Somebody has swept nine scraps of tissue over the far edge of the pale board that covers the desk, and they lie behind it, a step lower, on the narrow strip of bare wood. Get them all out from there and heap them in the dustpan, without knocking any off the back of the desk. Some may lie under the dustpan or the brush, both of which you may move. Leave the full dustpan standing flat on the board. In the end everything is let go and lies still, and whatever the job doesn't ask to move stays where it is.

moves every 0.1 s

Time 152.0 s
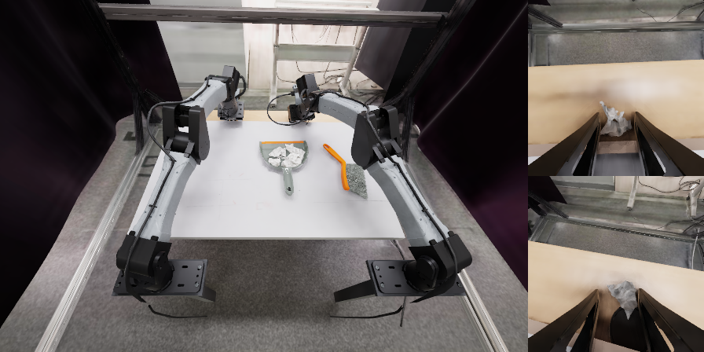C554 R536638437486576564598501521052 L470639433501589546600500496047

R509545482489499494500 L499547480488500502500
R510545482489499494500 L499547480488500502500
R509545482489499494500 L500546480488500502500
R509545482489499494500 L500546480488500502500
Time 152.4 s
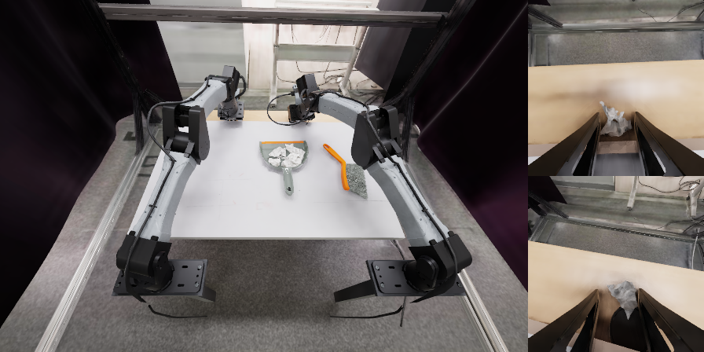C554 R536638437486576564598501521052 L470639433501589546600500496047

R509545482489499494500 L500546480488500502500
R510545482489499494500 L499546480488500502500
R510545482489499494500 L499546480488500502500
R509545482489499494500 L499546480489500502500
R506534486492500496500 L500546480489500502500
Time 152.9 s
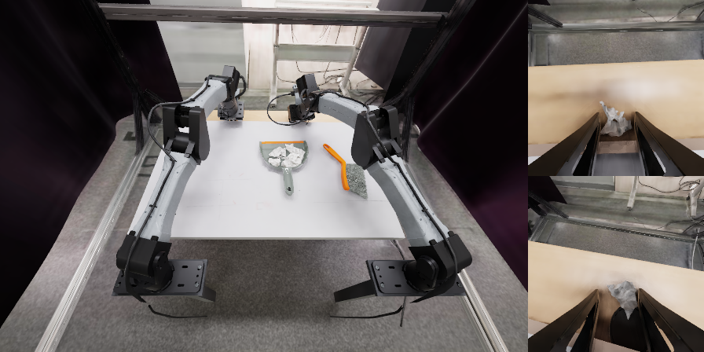C554 R536638437486576564598501521052 L470639433501589546600500496047

R503523489494500498500 L500547480489500502500
R503518495497500499500 L500546480488500502494
R502513499500500500500 L499547480488500502494
R502514500 L499546480488500502493
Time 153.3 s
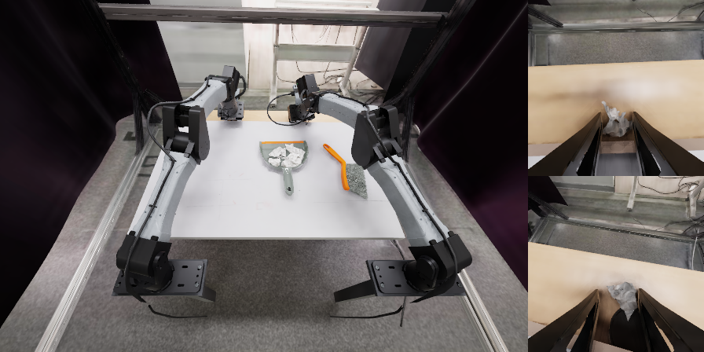C554 R536638438486575565598501521052 L470639433501589546600500497041

R501514500500500500500 L499546480488500502500
R502517498 L500546480488500502494
R502519497498500499500 L500546480488500502494
R502518496 L500546480489500502495
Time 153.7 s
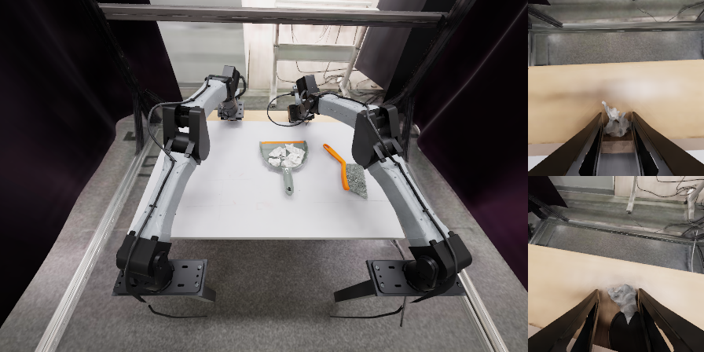C554 R536638438486574566598500521052 L470639433501589546600500497039

R502518495497500499500 L499546480489500502505
R502518495497500499500 L499547480489500502500
R503519495497500499500 L499546480488500502500
R503518495496500499500 L500546480488500502500
